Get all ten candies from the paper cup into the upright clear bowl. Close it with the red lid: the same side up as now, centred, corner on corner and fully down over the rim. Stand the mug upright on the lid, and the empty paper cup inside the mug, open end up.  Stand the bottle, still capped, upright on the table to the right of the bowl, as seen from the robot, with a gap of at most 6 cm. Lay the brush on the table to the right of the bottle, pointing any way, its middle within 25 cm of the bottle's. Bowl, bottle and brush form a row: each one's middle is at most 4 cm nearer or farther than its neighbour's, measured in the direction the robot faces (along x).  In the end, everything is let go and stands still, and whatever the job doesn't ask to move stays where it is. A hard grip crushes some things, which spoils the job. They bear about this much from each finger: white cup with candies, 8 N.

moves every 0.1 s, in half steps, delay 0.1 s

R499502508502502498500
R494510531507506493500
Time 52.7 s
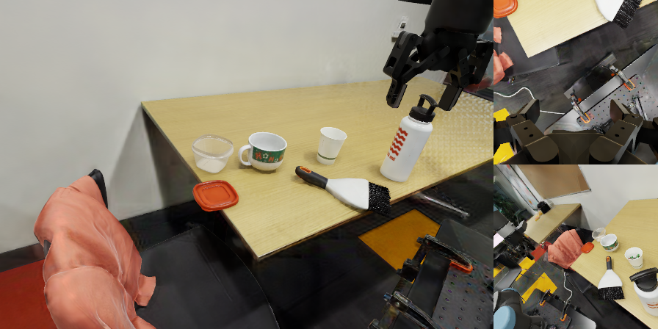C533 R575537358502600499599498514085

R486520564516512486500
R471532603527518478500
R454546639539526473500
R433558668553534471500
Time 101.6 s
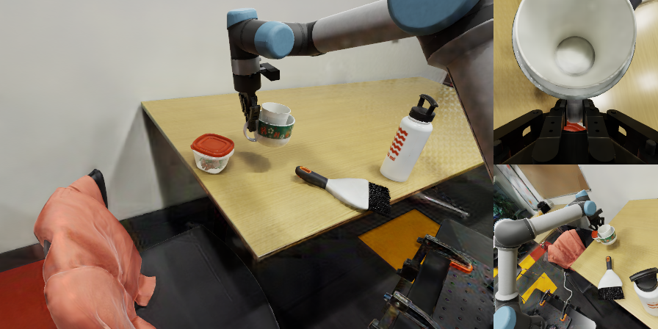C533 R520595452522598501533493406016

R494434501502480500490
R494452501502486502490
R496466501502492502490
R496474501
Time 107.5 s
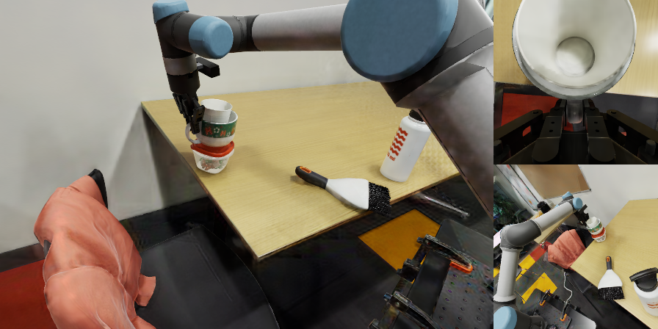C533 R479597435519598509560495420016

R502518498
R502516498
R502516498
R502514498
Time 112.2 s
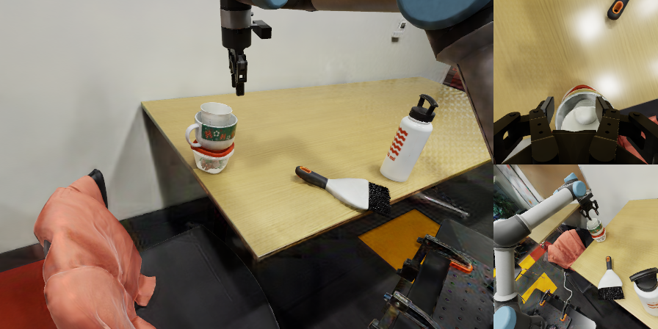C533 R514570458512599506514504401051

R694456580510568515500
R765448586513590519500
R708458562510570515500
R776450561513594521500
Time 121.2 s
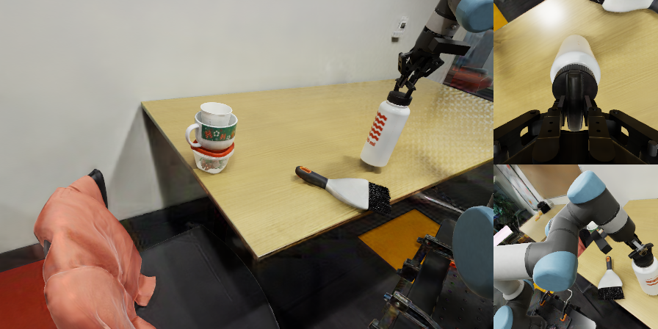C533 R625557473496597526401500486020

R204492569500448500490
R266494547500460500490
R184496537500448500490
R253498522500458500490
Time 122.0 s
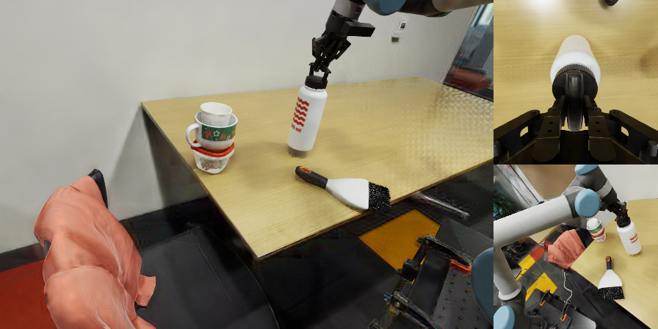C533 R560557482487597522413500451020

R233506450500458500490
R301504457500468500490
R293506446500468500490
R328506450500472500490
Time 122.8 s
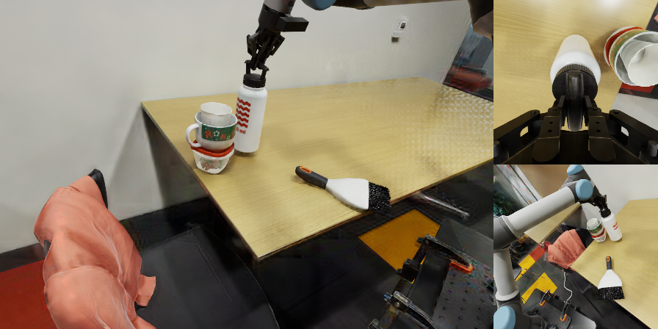C533 R517559472483597518427500432020

R487496496
R494496499
R496496499
hold
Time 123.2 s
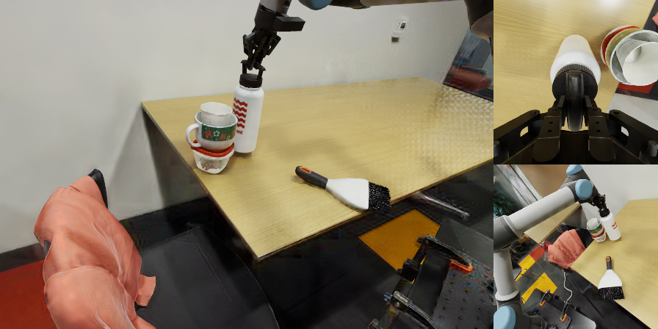C533 R516558472482597518428500431020

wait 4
R502506502
R502510502
R502518502
R502524500
R502528500
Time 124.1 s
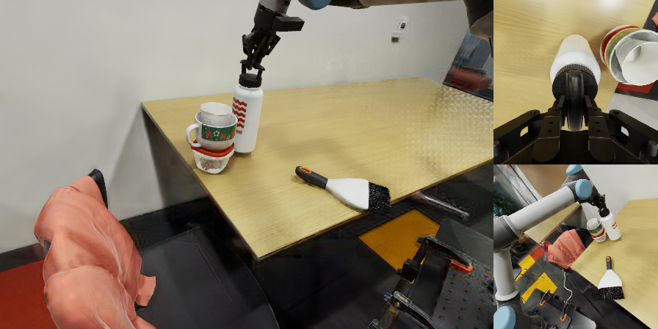C533 R516559472482597518428500431020

R502530500
R502528500
R502526500
R502520500
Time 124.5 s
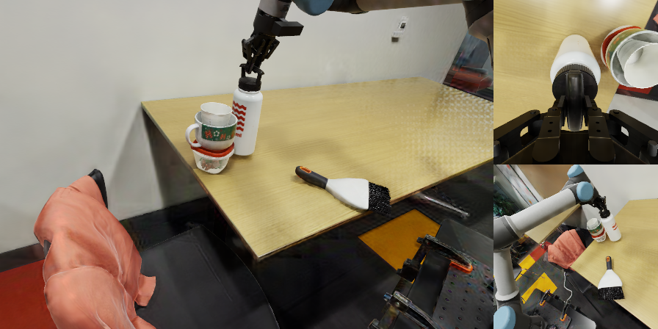C533 R516562472482597518428500431020

R502516500
R502512502
R502510502
R502508502
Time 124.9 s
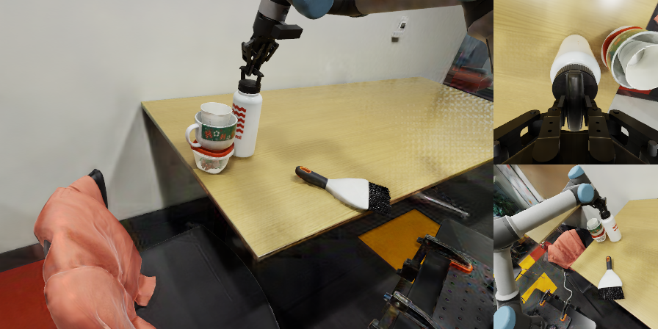C533 R516563472482597518428500431020

R502506500
R502504500
hold
R502500500500500500531
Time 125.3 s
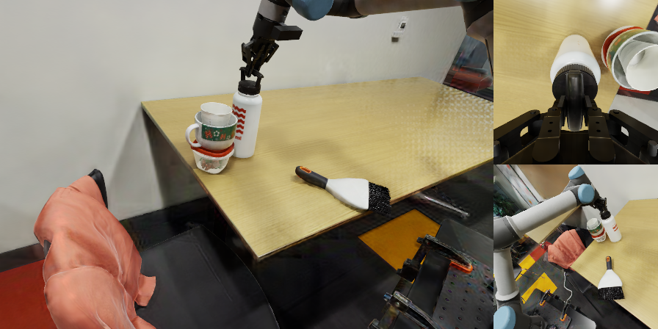C533 R516564472482597518428500431020

R502498500500500500531
R500498500500500500531
R500496500500500500531
R502484498500500500529
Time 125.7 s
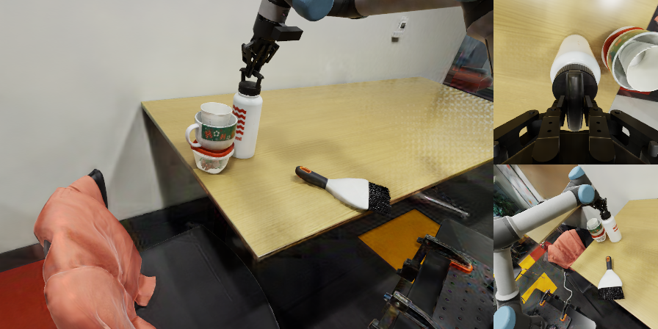C533 R516564472482597518428500431038

R503470496500500500513
R509440491
R514410486
R522386481500496498500
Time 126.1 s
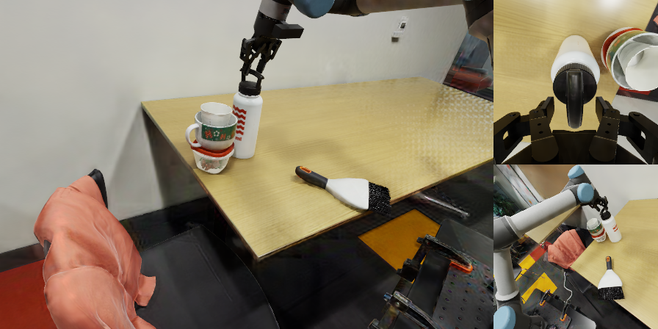C533 R516561471482597518428500431051

R527372478497490496500
R541370472495480491500
R552372467492472487500
R550392467492472487500
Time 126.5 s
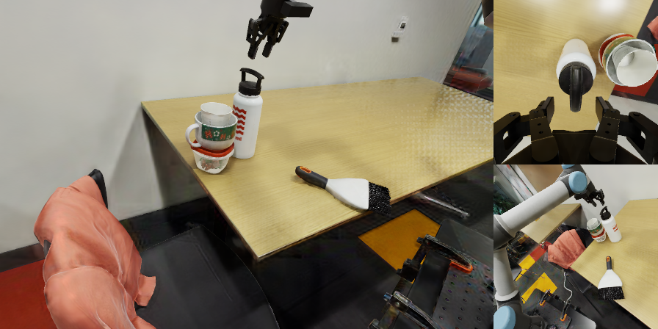C533 R520547469484597515431500427051

R546410470492474487500
R533436477495482491500
R522458485497488494500
R513472492500494498500
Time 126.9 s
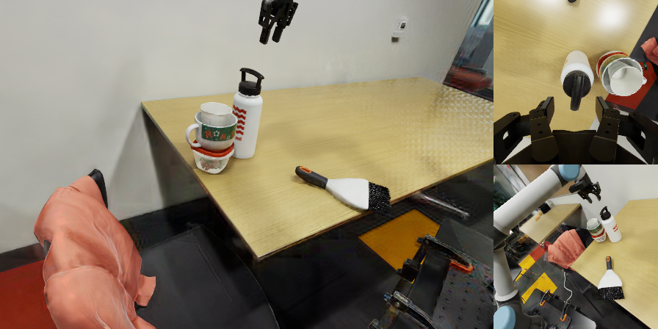C533 R525538465487599511439501421051

R505482495
R504486497
R502490498
R502492498
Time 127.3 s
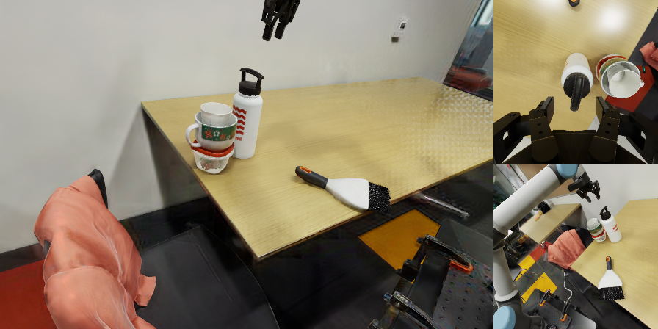C533 R526536465488599511440501420051

R500494500
hold
hold
hold
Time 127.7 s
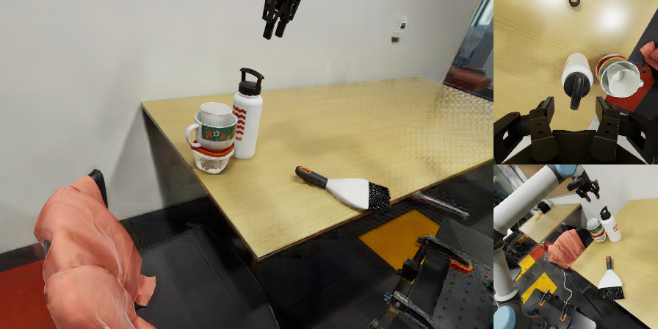C533 R526535465487599511440501420051

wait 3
R504514501
R517540506500498498500
R538582509497494494500
R562632510497490492500
R589678504497484490500
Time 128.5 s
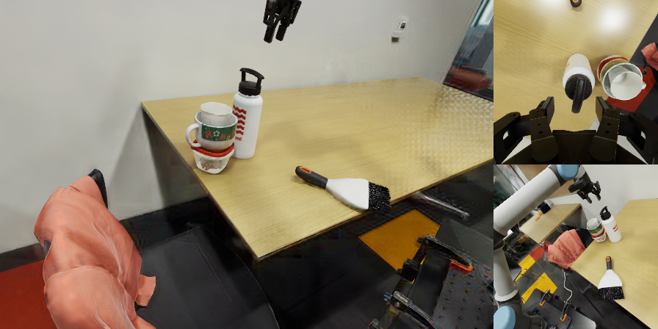C533 R529541466488599510441502419051

R616720491494480489500
R597680487497484490500
R613698469495482491500
R626712447494480489500
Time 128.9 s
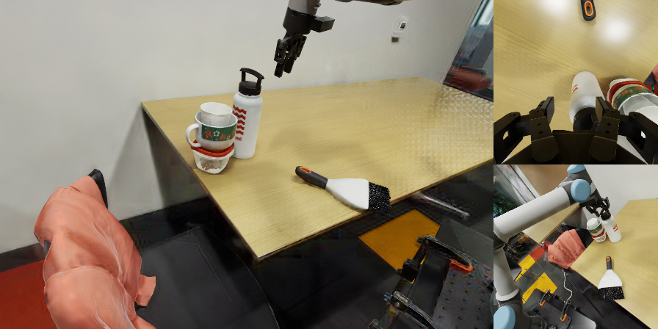C533 R540564465492599508447502415051

R603670452495484493500
R620686430495482491500
R629692407493482491500
R638700383493480491500
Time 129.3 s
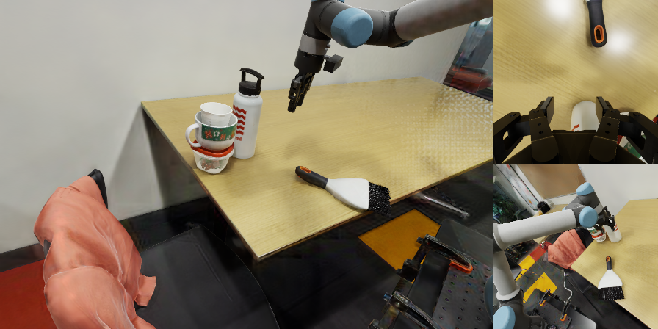C533 R554587459495600505453502411051

R610656401495484493500
R607644391495484493500
R597624391495484493500
R587608394493486495500
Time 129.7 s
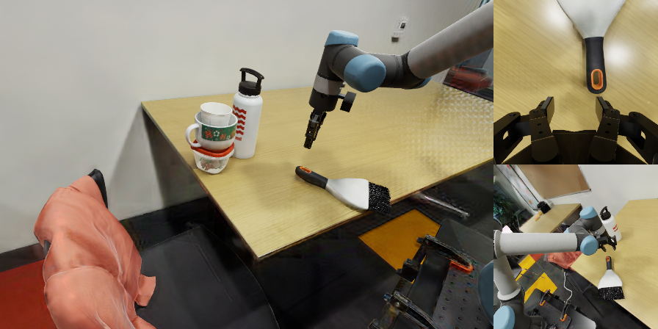C533 R568607446498600502460501408051

R569584410496488497500
R546556437496492497500
R529532460
R515516478
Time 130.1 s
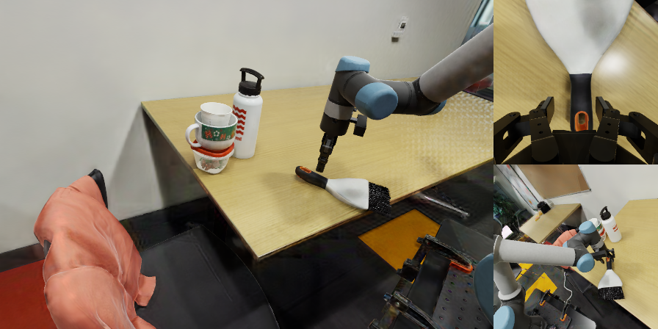C533 R576617436500600500464500407051

R509508489
R505502493
R503502496
hold
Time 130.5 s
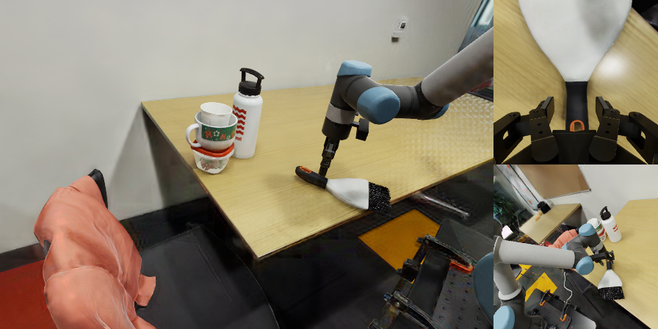C533 R577618435500600499465499406051

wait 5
R498504500
R496508501500498500500
R494518499
R494530499500496500500
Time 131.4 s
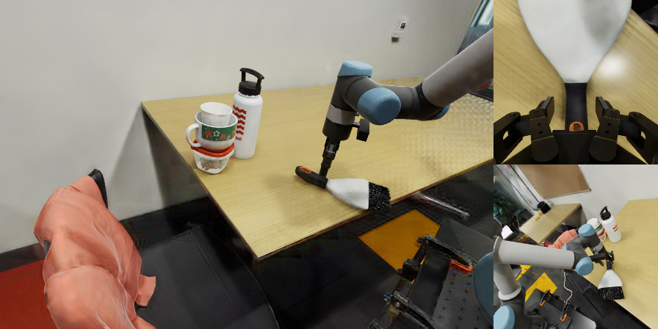C533 R577618435500600500465500406051

R494538497
R496544497
R496538497
R497538496
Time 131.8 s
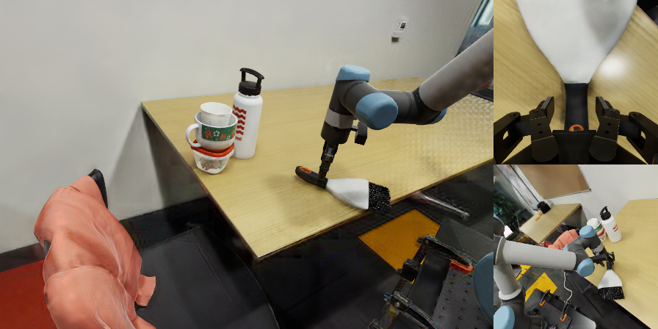C533 R577622435500600500466500406051

R497536496
R497532496
R497530496
R497530494
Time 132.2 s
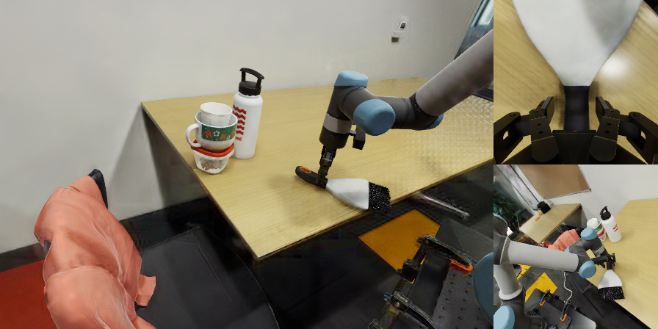C533 R577625435500600500466500406051

R497528494
R497524494
R499520496
R499514496
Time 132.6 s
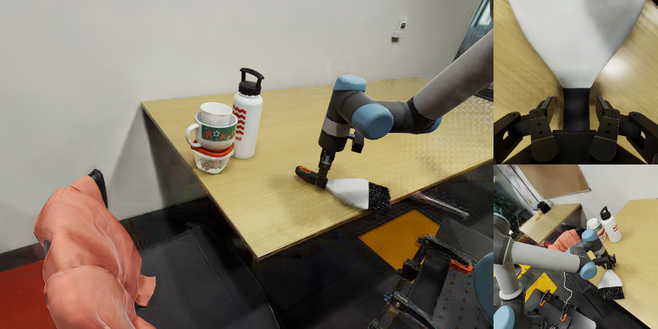C533 R577627435500600500466500406051

R499512496
R499510496
R497508496
R497506496
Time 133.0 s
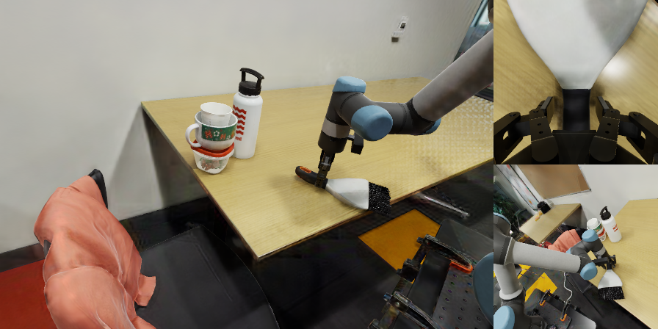C533 R577628435500600500466500406051

R497506496500500500460
R498506498500500500460
R500504498500500500460
hold
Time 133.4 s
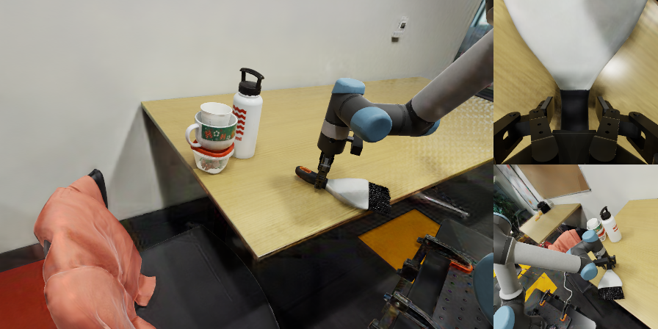C533 R576629435500600500466500406042

R500494500500500500460
R500486500500500500466
R500474500500500500466
R500460500500500500466
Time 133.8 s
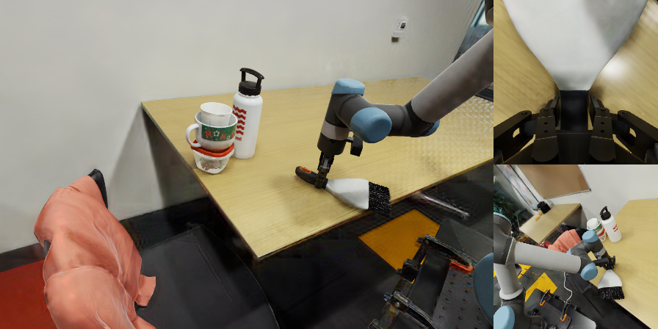C533 R576629434500600499466500406034

R500456502
R501456504
R499466504
R499474506
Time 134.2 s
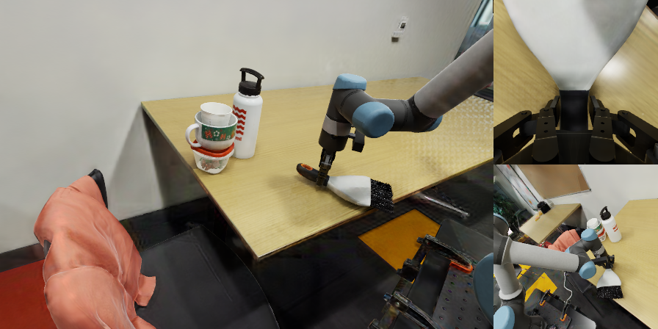C533 R576625434501600499466499406034

R499480506
R499484506
R499486506
R499488506
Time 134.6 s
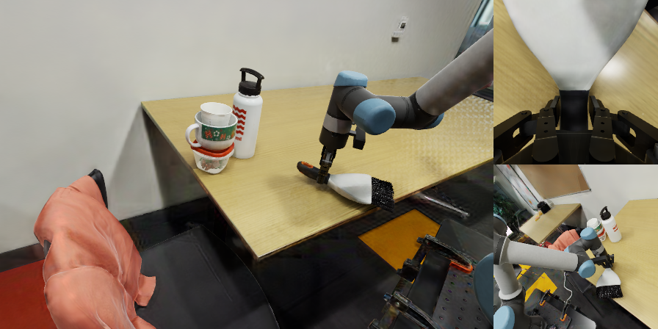C533 R576624434500600499467499406034

R501492504
R500496502
hold
hold
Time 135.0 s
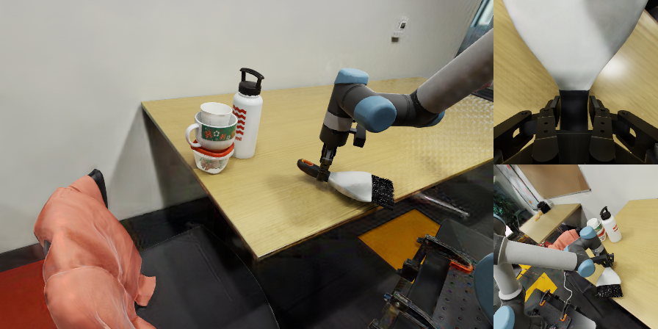C533 R576622435500600500467500406034

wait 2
R500502502
R497502508500494500490
R492502519500486500490
R488504530500476500490
R481504543500466500490
R475506556498454500490
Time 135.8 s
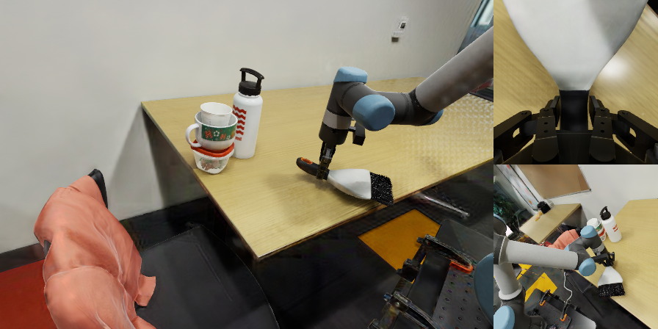C533 R575622438500600500473500404034

R471506568498446500490
R466506577498436500490
R461506586498428500490
R456506593498422500490
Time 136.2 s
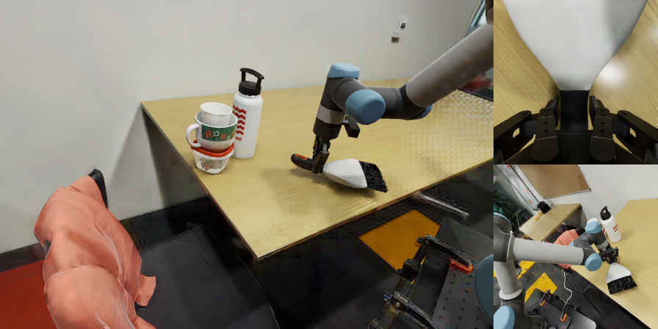C533 R572622446500600500496500400034

R452506595498416500490
R448508599498412500490
R444508600498410500490
R442508600500406500490
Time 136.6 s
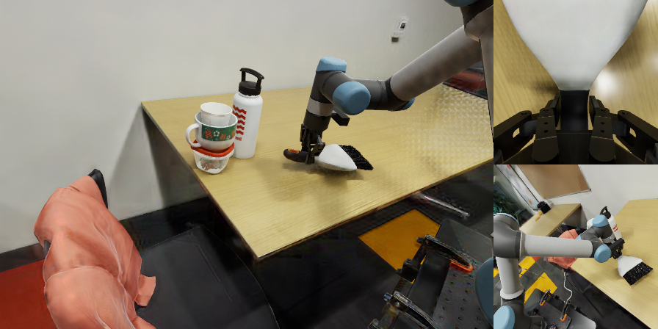C533 R566622458500600500531500405034

R442508598500406500490
R442508594500404500490
R443508590498406500490
R442510584498406498490
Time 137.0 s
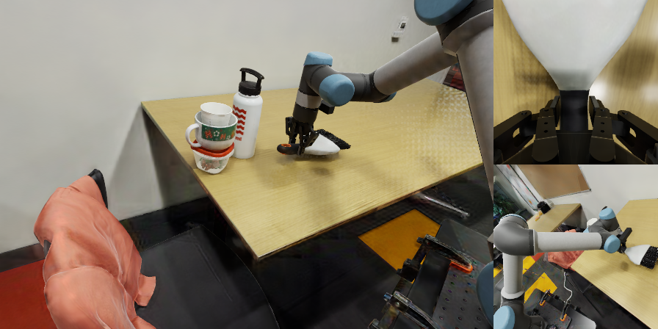C533 R559622471500600501565501424034

R444510580498410498490
R447510573498414498490
R450510565498418500490
R453510559498424500490
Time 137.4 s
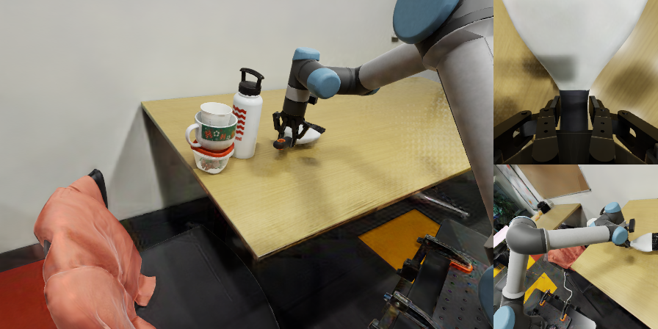C533 R553622481500600500588500453034

R458510550498432500490
R463510543498440500490
R468510534500450500490
R475510525500460500490
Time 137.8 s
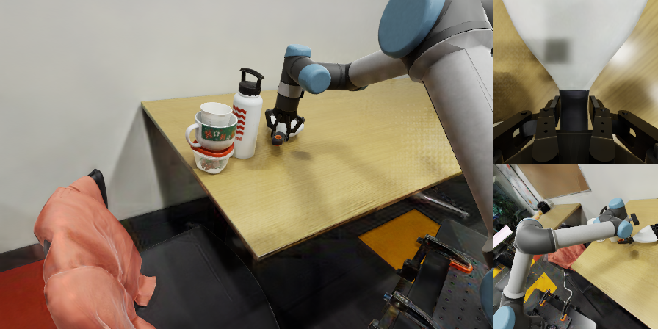C533 R548622487500600500598500479034

R480510517500470500490
R487510510498482500490
R492510503498490498490
R496510501
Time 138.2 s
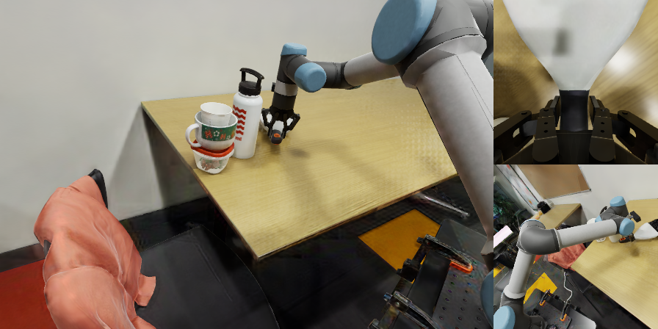C533 R546622489500600501600500491034

R498510498
R497510496
R497508496
R500506498
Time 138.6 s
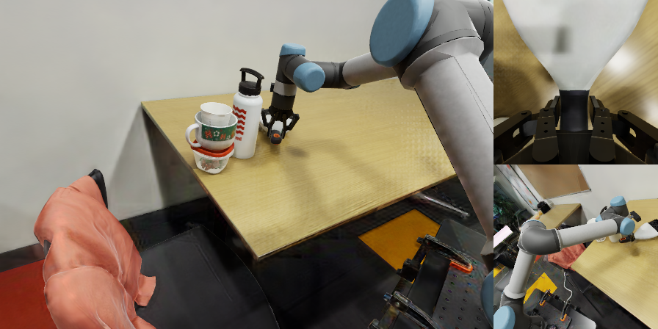C533 R546623489500600500600500492034

R500504498
hold
hold
hold
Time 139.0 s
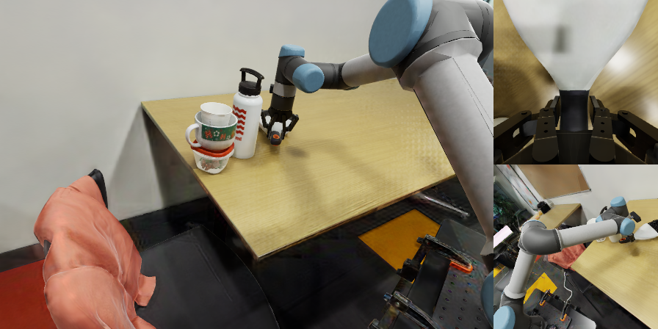C533 R546623489501600500600499492034

hold
R500502500
R500508500
R500516500
R500522500
R500526500
R500528500
R500526500
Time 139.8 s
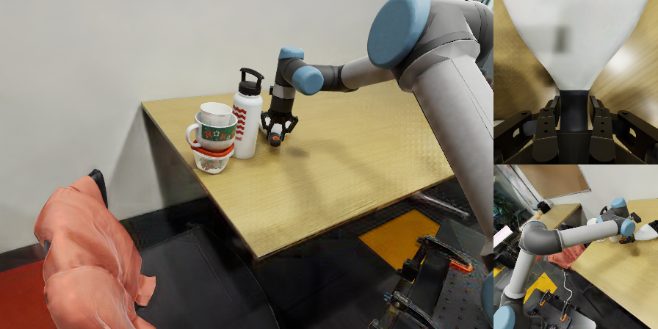C533 R546626489500600500600499492034

R500524500
R500518498
R500514498
R500510498
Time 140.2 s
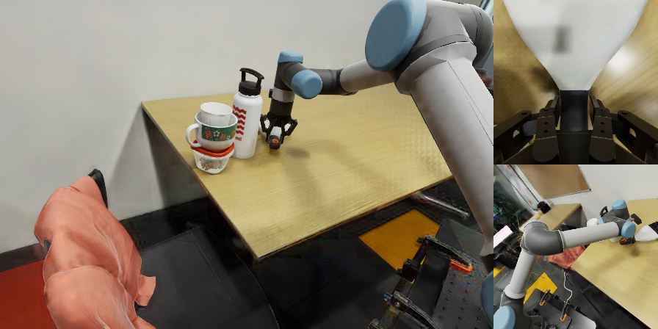C533 R546628489500600500600499492034

R502506498
R502504500
R500504500
hold
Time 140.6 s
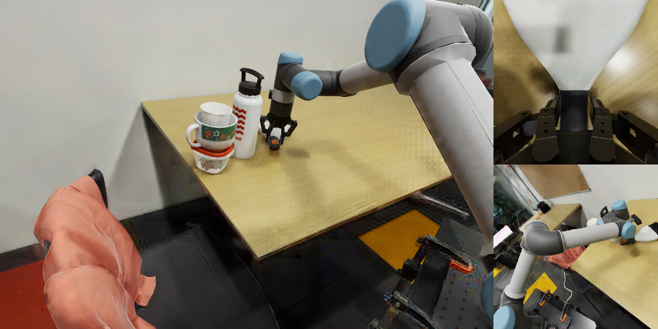C533 R546629489500600500600499492034

hold
R500498500500500502519
R500496500500500502519
R500496500500500500519
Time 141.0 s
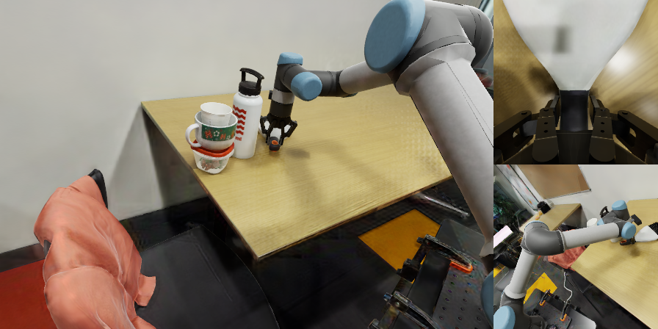C533 R546629489500600500600500492034

R502496500500500500519
R502480502500500500519
R502464502500500500505
R502430502
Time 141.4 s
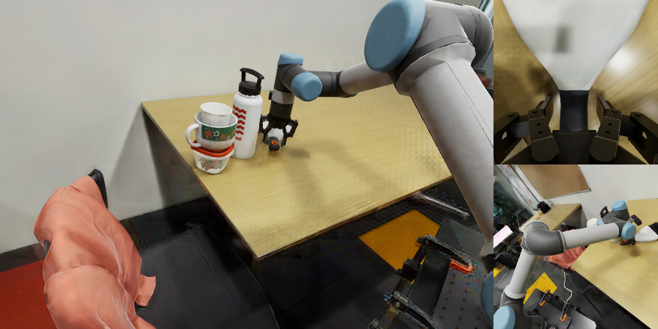C533 R546629489500600499600500492053

R500400502
R507380491
R513368478
R523368457
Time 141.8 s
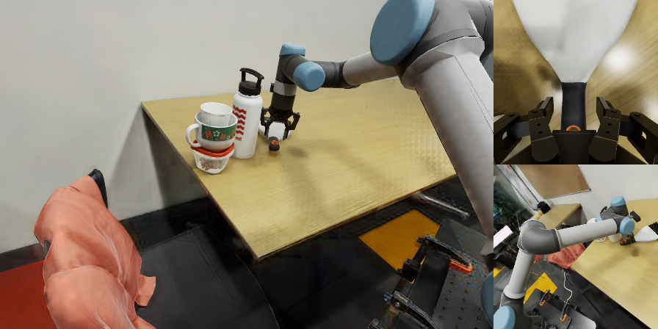C533 R546618488500600499600500491053

R532374437
R541378424502498500532
R543382416502498500532
R547384411502498500532
